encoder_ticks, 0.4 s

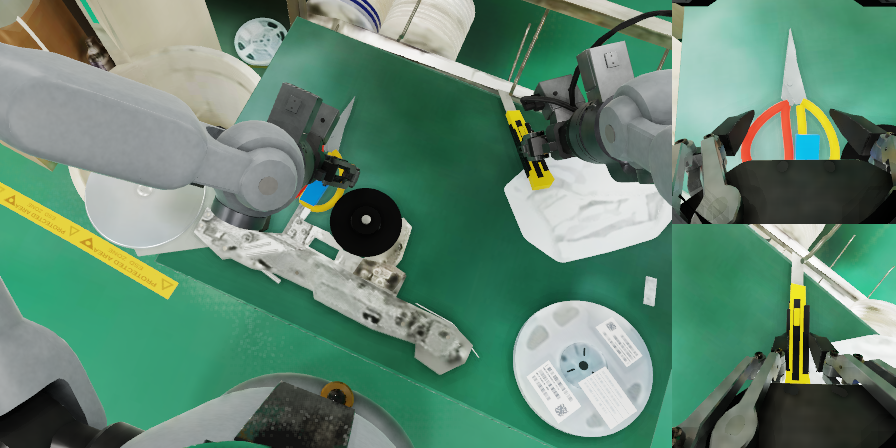R joints -107 -73 46 95 134 -24 -9, 562 -150 17, 29 20 -94, 57 -82 0, 26. L joints 117 52 -73 -127 -150 -1 -52, 448 134 3, 49 -5 -87, -10 -99 0, 96. Camera 125 -8 780, 28 11 -95, 35 -94 0
825,1220,2570,3131,3576,1779,1943,26,3384,2638,1216,605,342,2041,1460,96

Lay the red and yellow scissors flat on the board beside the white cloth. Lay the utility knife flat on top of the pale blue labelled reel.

827,1198,2573,3103,3582,1722,1924,0,3375,2637,1209,606,333,2049,1457,70
